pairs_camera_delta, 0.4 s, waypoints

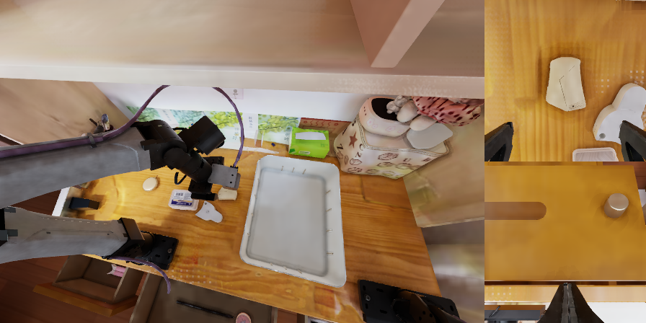R 202 572 328, 20 -29 94, -98 -12 17, 0. L -76 73 498, 31 47 82, -16 88 -45, 77. Camera 744, -9 -48 -87

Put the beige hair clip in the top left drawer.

R: position x=+0 y=+0 z=+0 rotation rx=-0.1 ry=+0.0 rz=+0.0 | L: position x=+22 y=+20 z=+53 rotation rx=-0.7 ry=+2.0 rz=-1.0 grip=+1
